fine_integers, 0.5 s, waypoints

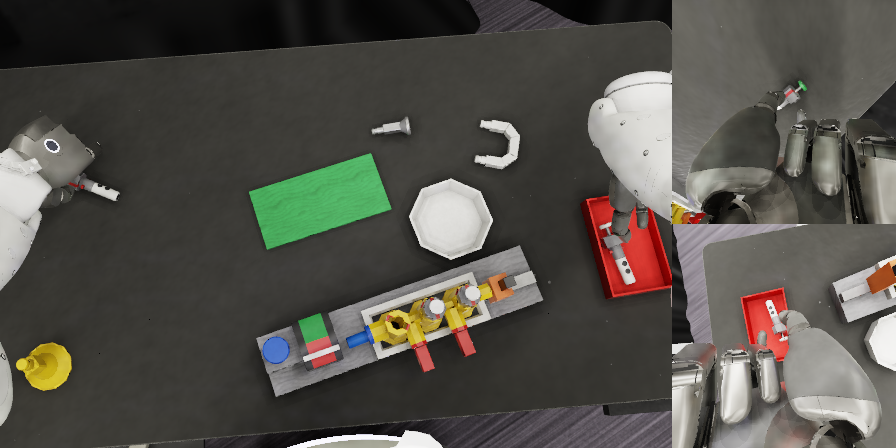R 414 -429 86, -77 -7 -64, -43 80 43, 34, tips -51 -76 200, -47 -118 198, -28 -76 99, -8 -78 92, 10 -84 81. L 586 366 44, 16 31 -94, 89 -45 1, 35, tips -46 77 200, -43 121 200, -19 77 101, 2 79 94, 19 86 84. Camera 241 7 956, 25 -2 -97, -10 -100 0
41424,-42921,8612,7572,-21467,-2623,3449,-5083,-7564,20003,-4730,-11783,19781,-2784,-7625,9919,-776,-7804,9235,1020,-8410,8130,58621,36596,4387,-24901,-15402,-4475,3520,-4557,7732,19988,-4299,12075,19995,-1857,7748,10106,154,7940,9443,1950,8583,8365

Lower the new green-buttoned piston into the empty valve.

41424,-42911,8621,7570,-21468,-2630,3721,-5048,-7652,19977,-4728,-11776,19779,-2784,-7625,9919,-776,-7804,9235,1020,-8410,8129,58602,37428,3788,-25069,-15189,-4479,3800,-4517,7819,19965,-4292,12057,19990,-1857,7748,10106,152,7944,9440,1950,8584,8365
